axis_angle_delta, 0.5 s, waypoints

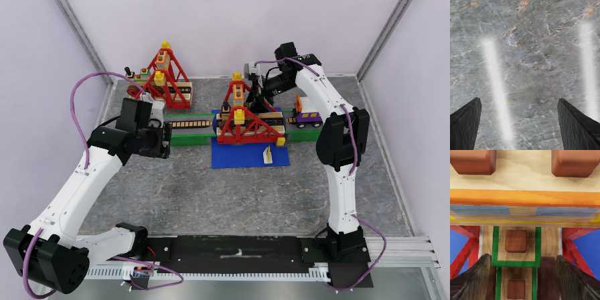R 449 -51 167, -4 86 -51, 100 3 -3, 47. L 270 233 182, 56 -11 -82, -18 -98 0, 54. Camera -110 4 850, 49 3 -87, 1 -100 -3

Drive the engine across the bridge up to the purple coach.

right position: -0.4 1.2 0.3; rotation: 0.25 -0.93 -0.26 1.6; gripper: 4.8
left rotation: 0.41 0.36 -0.84 0.5; gripper: 5.5
